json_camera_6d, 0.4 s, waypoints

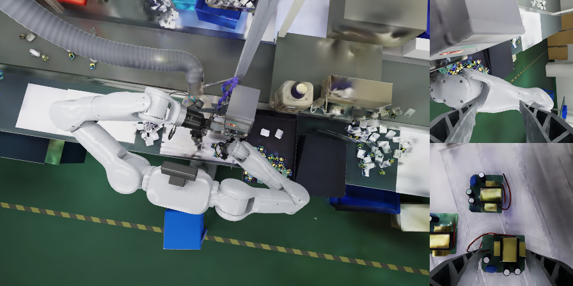R 55 31 1097, -28 -4 96, 45 -89 9, 37. L 13 -49 665, 81 25 53, 50 17 -85, 39. Camera 1142, 0 -10 -100
{"right": {"position": [0.055, 0.031, 1.097], "rotation": [-0.847, -0.458, -0.270, 0.450, -0.888, 0.095], "gripper": 0.037}, "left": {"position": [0.013, -0.049, 0.665], "rotation": [0.306, -0.952, -0.016, 0.497, 0.174, -0.850], "gripper": 0.039}}

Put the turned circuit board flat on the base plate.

{"right": {"position": [0.055, 0.031, 1.097], "rotation": [-0.847, -0.458, -0.270, 0.450, -0.888, 0.095], "gripper": 0.052}, "left": {"position": [0.014, -0.049, 0.665], "rotation": [0.302, -0.953, -0.008, 0.496, 0.165, -0.852], "gripper": 0.040}}
